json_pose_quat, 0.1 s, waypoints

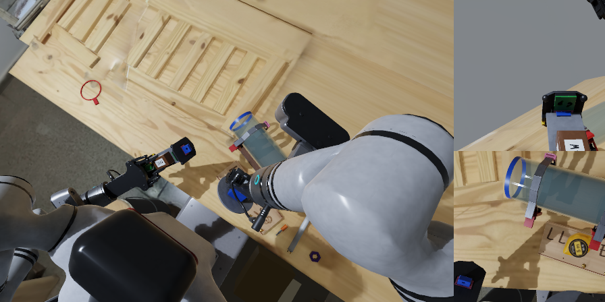R 232 -71 304, -16 27 -95, -5 -96 -27, 32. L 169 156 187, 89 -46 -4, -44 -81 -39, 30. Camera 228 -95 763, 11 19 -97, 54 -84 -10
{"right": {"position": [0.232, -0.071, 0.304], "rotation": [0.137, -0.987, 0.012, 0.084], "gripper": 0.032}, "left": {"position": [0.169, 0.156, 0.187], "rotation": [0.024, 0.652, -0.308, 0.693], "gripper": 0.030}}

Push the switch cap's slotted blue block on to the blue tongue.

{"right": {"position": [0.230, -0.053, 0.317], "rotation": [0.152, -0.984, 0.037, 0.087], "gripper": 0.000}, "left": {"rotation": [0.024, 0.651, -0.308, 0.693], "gripper": 0.000}}
